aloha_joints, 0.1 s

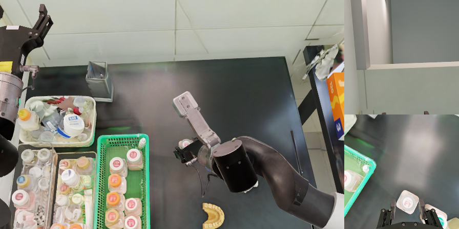R joints 34 31 -64 -104 80 47 -46, 427 -18 81, 49 29 -82, 52 -85 0, 43. L joints -6 21 -6 -125 -27 40 10, 539 287 431, 100 0 2, 0 -100 0, 71. Camera 111 23 897, 44 0 -90, 0 -100 0
[-0.108, 0.362, -0.098, -2.186, -0.465, 0.692, 0.178, 1.00, 0.600, 0.547, -1.123, -1.807, 1.396, 0.814, -0.803, 0.62]

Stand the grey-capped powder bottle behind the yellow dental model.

[-0.108, 0.362, -0.098, -2.186, -0.465, 0.692, 0.178, 1.00, 0.604, 0.628, -1.031, -1.969, 1.553, 0.896, -0.926, 0.62]
